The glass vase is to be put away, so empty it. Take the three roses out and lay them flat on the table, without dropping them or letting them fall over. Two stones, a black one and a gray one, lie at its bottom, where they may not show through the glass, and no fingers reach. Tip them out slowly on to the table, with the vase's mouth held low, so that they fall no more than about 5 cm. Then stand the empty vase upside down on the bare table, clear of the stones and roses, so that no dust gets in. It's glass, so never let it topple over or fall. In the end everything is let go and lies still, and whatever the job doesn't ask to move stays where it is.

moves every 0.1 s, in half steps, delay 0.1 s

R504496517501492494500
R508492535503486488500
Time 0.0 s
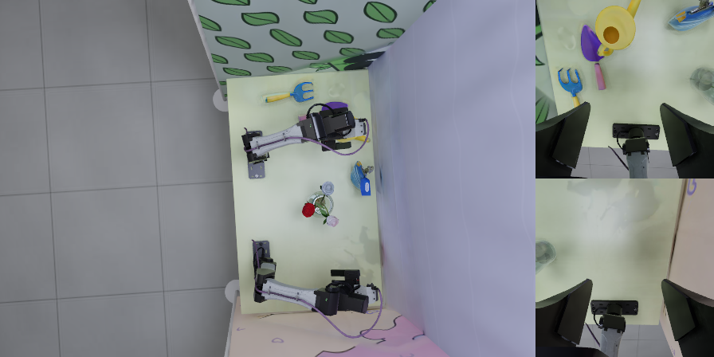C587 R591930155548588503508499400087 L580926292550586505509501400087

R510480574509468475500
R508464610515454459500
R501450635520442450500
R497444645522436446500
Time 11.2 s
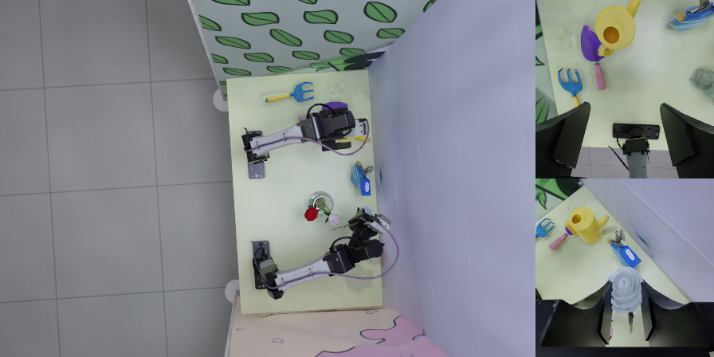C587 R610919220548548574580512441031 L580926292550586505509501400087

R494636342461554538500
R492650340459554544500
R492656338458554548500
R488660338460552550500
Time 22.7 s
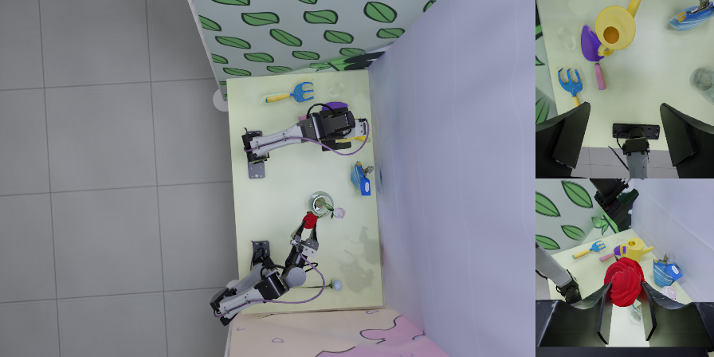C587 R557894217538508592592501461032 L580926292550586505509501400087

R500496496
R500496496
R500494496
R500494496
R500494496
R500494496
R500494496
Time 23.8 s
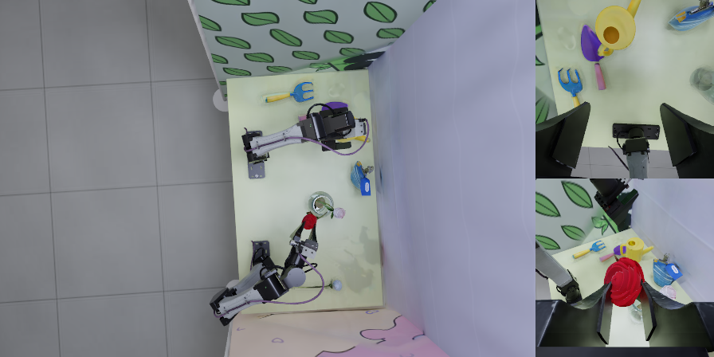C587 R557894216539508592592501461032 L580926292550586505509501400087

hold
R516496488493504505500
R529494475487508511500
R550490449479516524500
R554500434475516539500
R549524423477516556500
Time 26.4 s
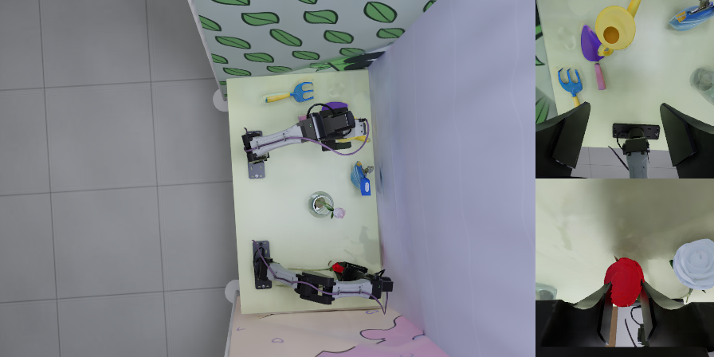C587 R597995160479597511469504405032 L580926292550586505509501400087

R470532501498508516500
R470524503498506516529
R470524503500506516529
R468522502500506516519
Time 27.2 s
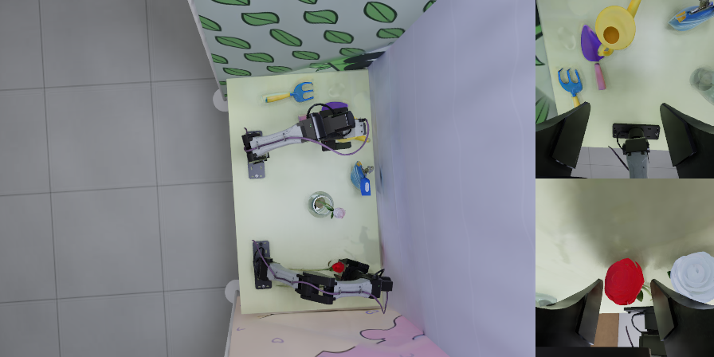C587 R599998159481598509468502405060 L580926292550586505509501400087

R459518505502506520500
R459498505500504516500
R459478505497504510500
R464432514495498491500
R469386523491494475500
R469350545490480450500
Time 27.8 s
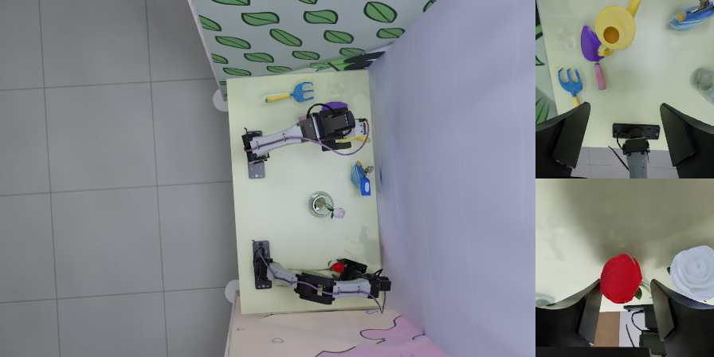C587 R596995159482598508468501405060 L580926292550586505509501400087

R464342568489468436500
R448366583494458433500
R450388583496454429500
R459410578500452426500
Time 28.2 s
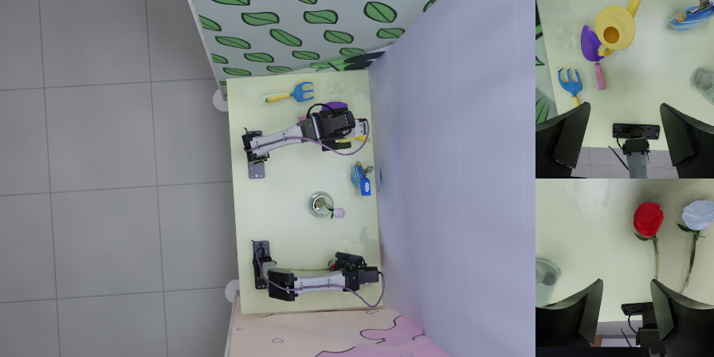C587 R591970170517599503486506401060 L580926292550586505509501400087

R469416579503452422500
R484420585508450416500
R497418592512450415500
R510418602516450413506
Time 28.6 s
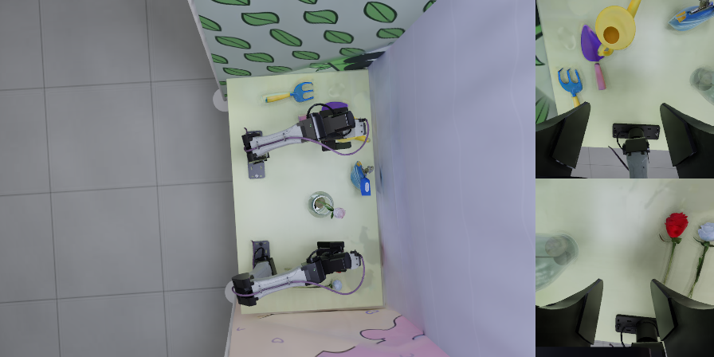C587 R582957183550585515516508402060 L580926292550586505509501400087

R521416611520452412506
R522406621526452410507
R518392627533454409500
R514392606533464421500
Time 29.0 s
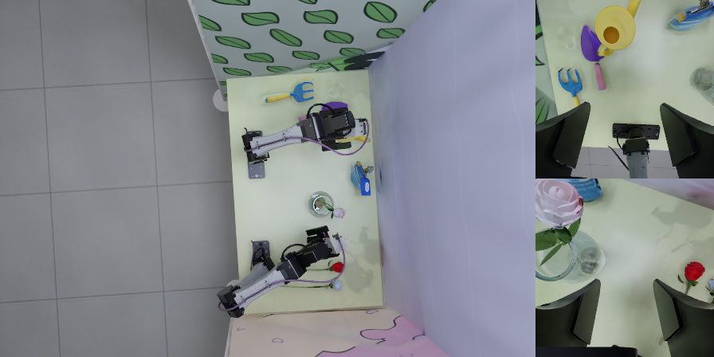C587 R579949200570560539546505411068 L580926292550586505509501400087

R511396584534474433500
R514416550526488453500
R513438530520494468500
R510454515515498478500
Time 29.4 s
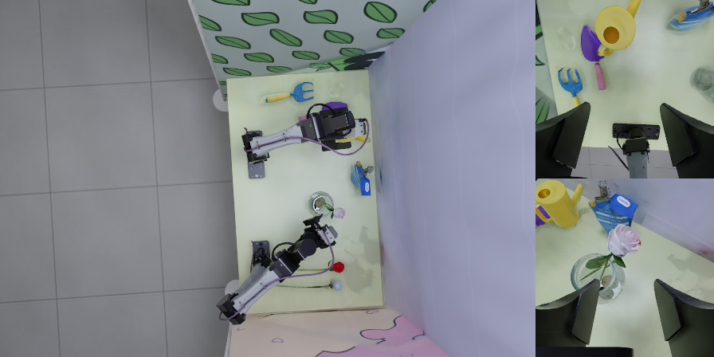C587 R580940212575536555559501419069 L580926292550586505509501400087

R507466511510498483500
R505470509510498485500
R503472508510498485500
R503474508510498487500
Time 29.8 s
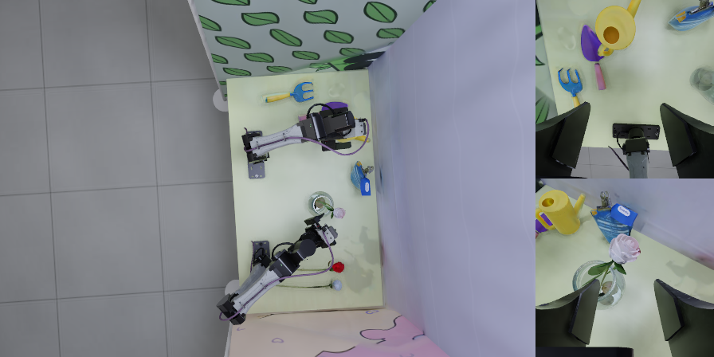C587 R580938212576533556559501419069 L580926292550586505509501400087

R503476506508498487500
R501474506508498487500
R501474506508498487500
R501474506510498487500
R501474508510498487500
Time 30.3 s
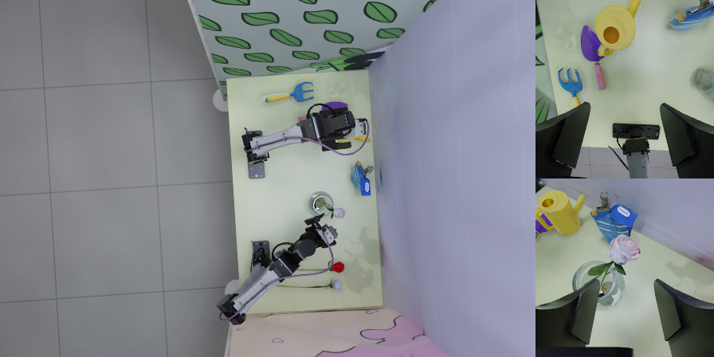C587 R581938212576533556559500419069 L580926292550586505509501400087

R501474508510498487500
R501474508510498487500
R501476508509498489500
R501476506509498489500
R501476506507498489500
R501478506507498489500
R501480506507498491500
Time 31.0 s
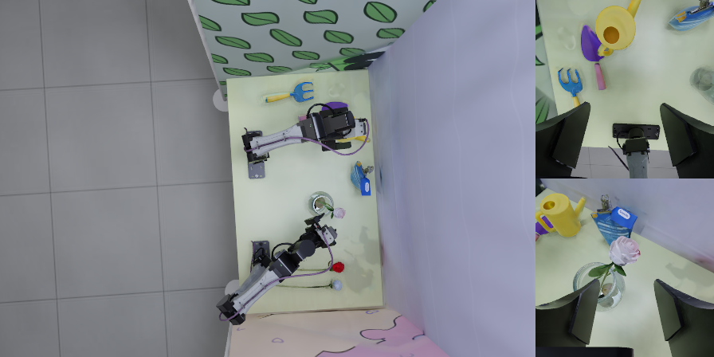C587 R581937212577531556559500419069 L580926292550586505509501400087

R501480506507498491500
R501480506507498491500
R501480506507498491500
R501480506507498491500
R501480506507498491500
R501480506507498491500
R501482506505498493500
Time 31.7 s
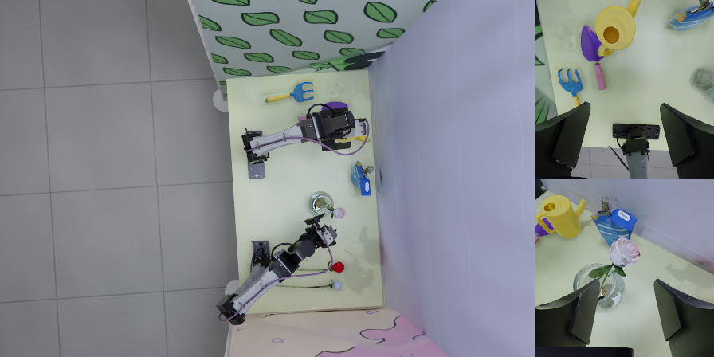C587 R581937212577530557559500419069 L580926292550586505509501400087

R499488506503498494500
R500494504
hold
hold
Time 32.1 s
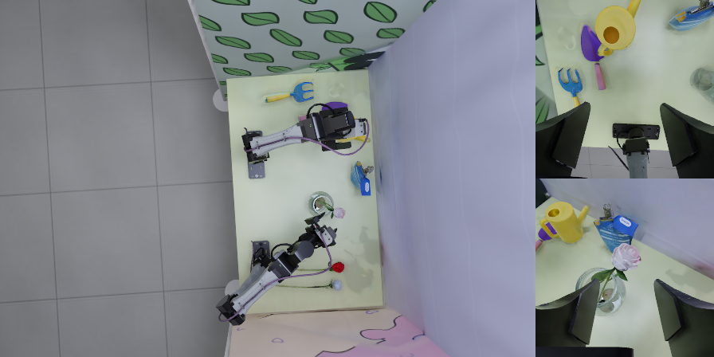C587 R581935213577527558560500420069 L580926292550586505509501400087

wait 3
R511508509
R522516517
R541530531
R557540543
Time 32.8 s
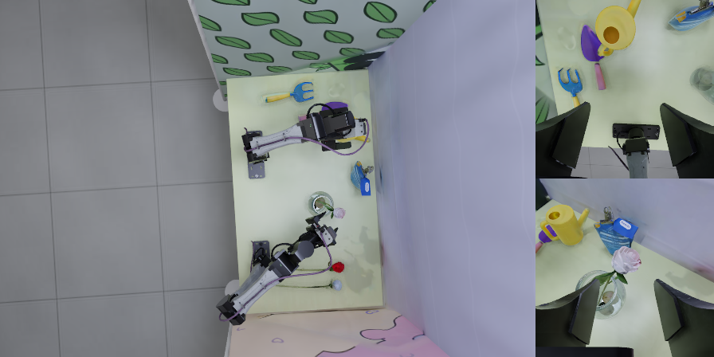C587 R582935214578525558560500420069 L580926292550586505509501400087

R544532535
R537522528
R534506522504500496500
R528498517506500497494
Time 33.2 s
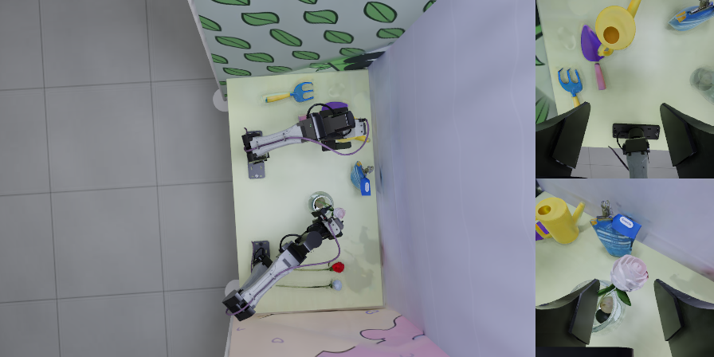C587 R588942220577528557560499420069 L580926292550586505509501400087

R521506510502500500494
R510500503502500500488
R508500503502500500488
R506502503502500502488
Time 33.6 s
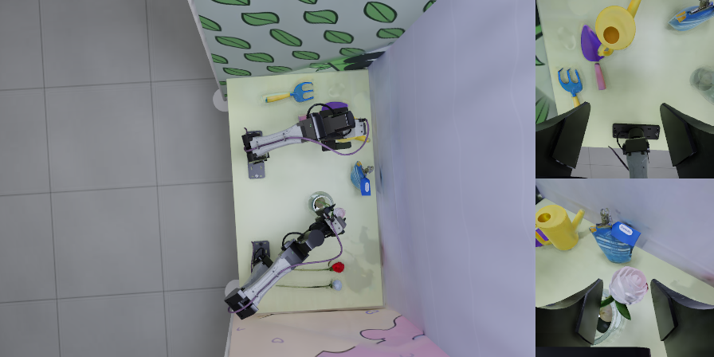C587 R591942221578526557559499420057 L580926292550586505509501400087

R506504503500498502488
R506506503500498502488
R506506501500498502488
R504506500500500502488
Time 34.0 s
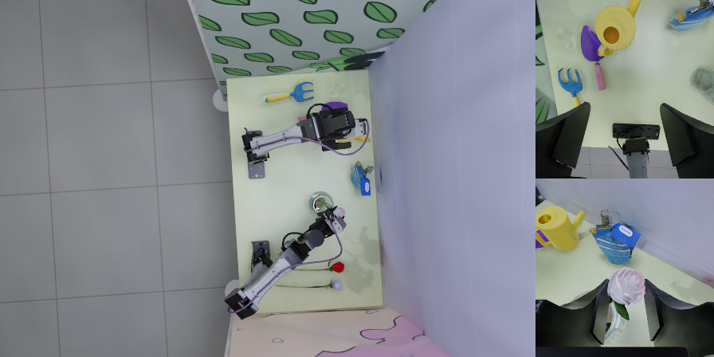C587 R591941221578526557559499420039 L580926292550586505509501400087

R504506500500498502488
R504506502500498502488
R504506502500498502488
R504508502500498504494
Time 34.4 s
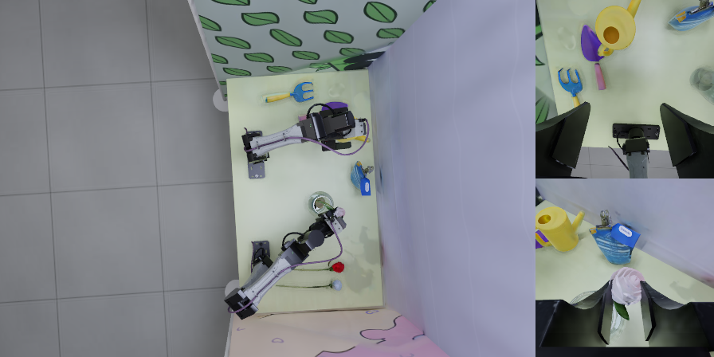C587 R591941221578526557559499419031 L580926292550586505509501400087

R504506502500498504494
R504508502500498504494
R504506502500498504504
R506492501
R506478499
R509446495
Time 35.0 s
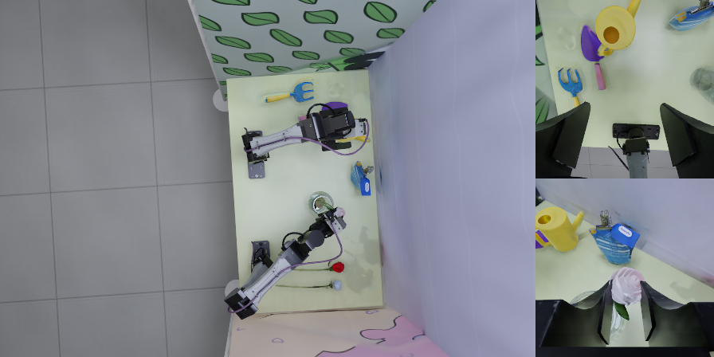C587 R591941221578526557559499419031 L580926292550586505509501400087

R511414491
R511390489
R508390487497496506500
R504400486493496511500
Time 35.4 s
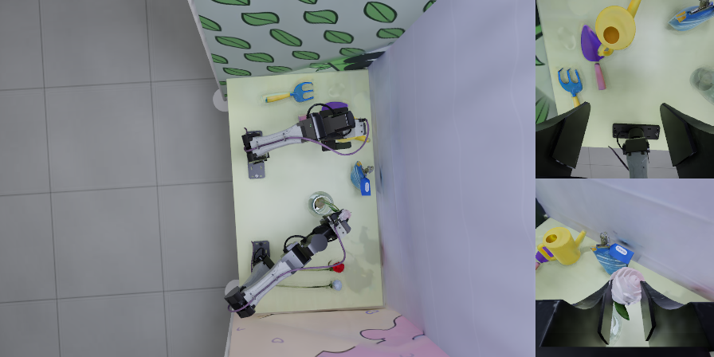C587 R594924220580520557558500418031 L580926292550586505509501400087

R502410486490494515500
R500414486488494517500
R498416484488494517500
R496422483488494517500
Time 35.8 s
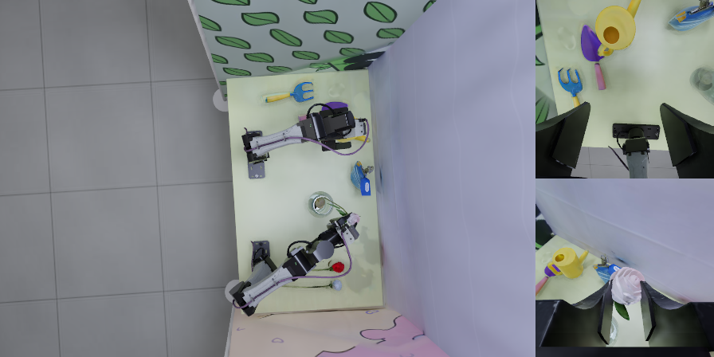C587 R597902218581518556557500418031 L580926292550586505509501400087

R496428483490494519500
R493458487490492519500
R491486491490492519500
R489520495488492521500
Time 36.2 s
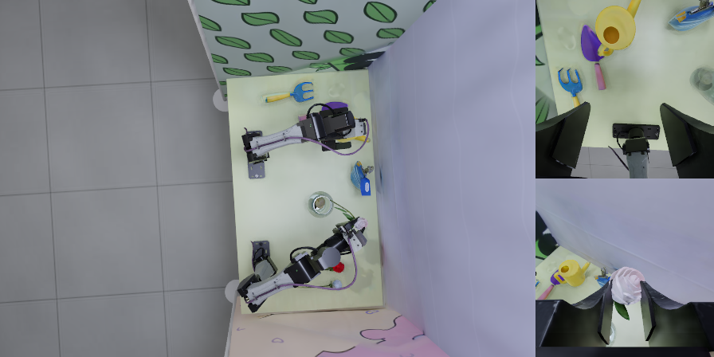C587 R598884216581517556557499418031 L580926292550586505509501400087

R490530499490494519500
R492530499492494515500
R494524499494496513500
R494518501495496509500
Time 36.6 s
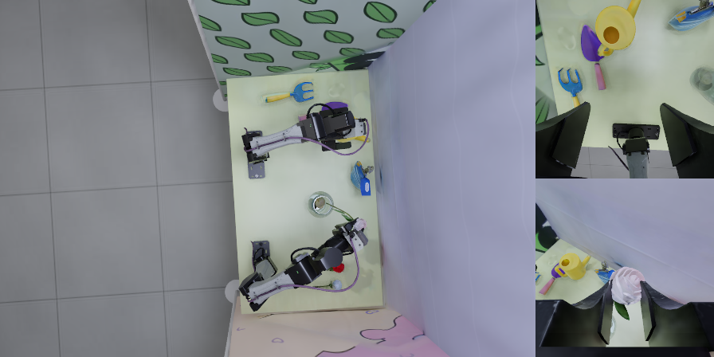C587 R597885215580522556558499419031 L580926292550586505509501400087

R496516502495496509500
R496514502497496510500
R496514502497496510500
R496512502497496508500
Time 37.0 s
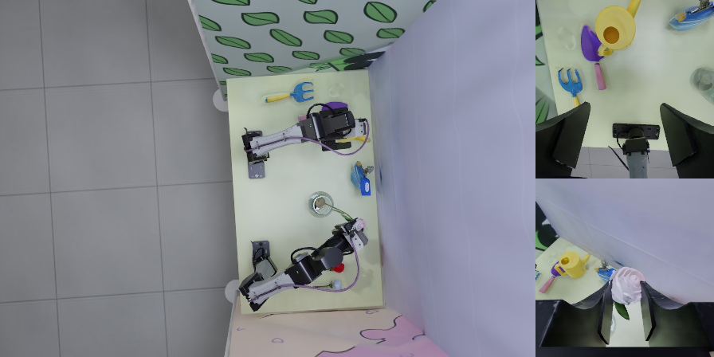C587 R597885215579523556558499419031 L580926292550586505509501400087

R496510502497496508500
R496510502497496508500
R496510502497496508500
R496510502497496508500
R496510502497496508500
R498510502497496508500
R498510500497496506500
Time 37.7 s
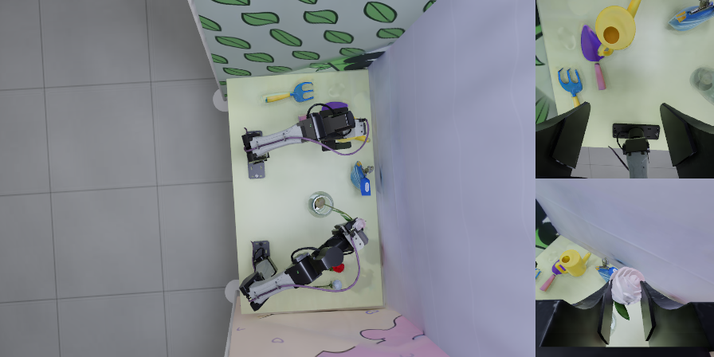C587 R597886215578525557559500419031 L580926292550586505509501400087

R498506500
hold
hold
hold
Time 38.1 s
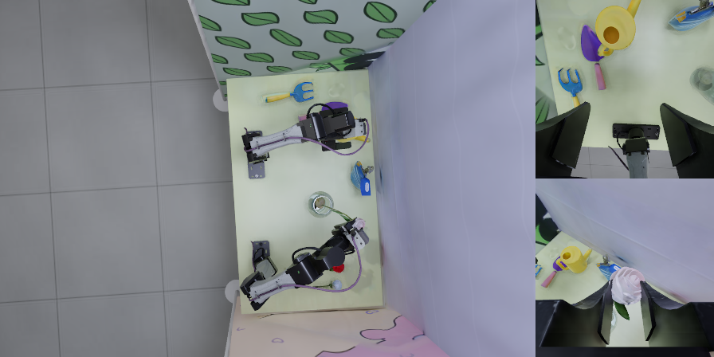C587 R597887215577527557560500420031 L580926292550586505509501400087

hold
hold
hold
hold
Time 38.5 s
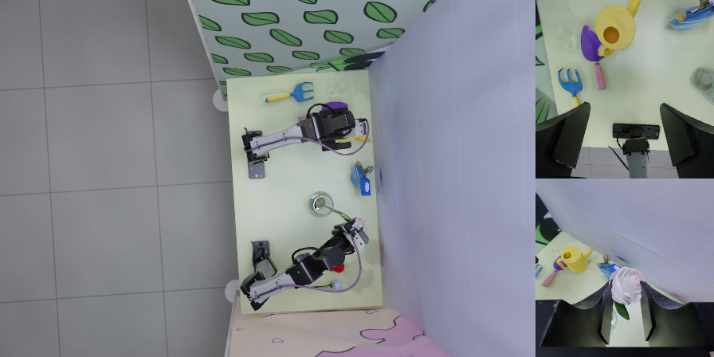C587 R597887215577527558560500420031 L580926292550586505509501400087

hold
R504504484495502506500 L506508481488496499500
R508508469491502511500 L510518463474494499500
R513530443483504524500 L514528433454488501500
R510560427476502537500 L516528409437484503500
R510608431470502551500 L518522395427480506500
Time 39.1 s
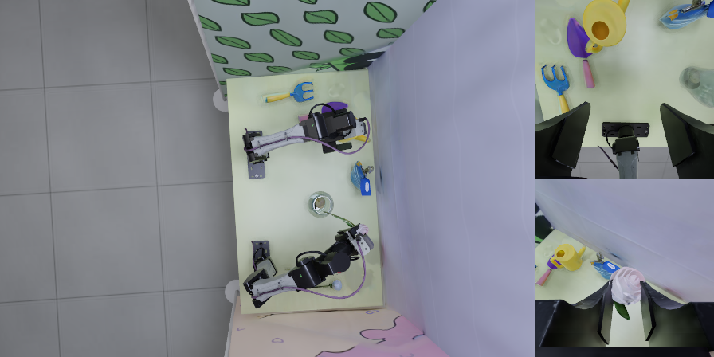C587 R600886209578532554557500418031 L580930288548588497513490401087

R507644442467500559500 L517518389423478507500
R499676460465500562500 L515516389420476513500
R498690468465502560500 L513514391420476517500
R492702467465502558500 L510508394421478521500
